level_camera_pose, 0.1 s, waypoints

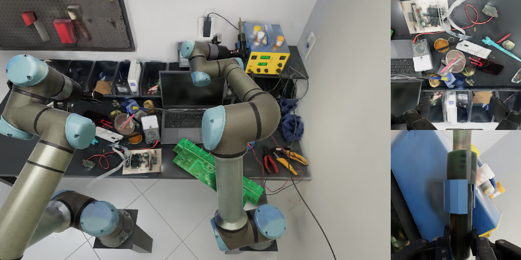R 243 702 895, 88 35 32, 47 -73 -49, 28. L -390 628 540, 0 88 47, -100 -1 1, 87. Camera 1046, 1 84 55, 100 -1 0
R561676474588535532547427451028 L402657385500588547400499501087

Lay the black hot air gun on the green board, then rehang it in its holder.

R561676473588536532548427451000
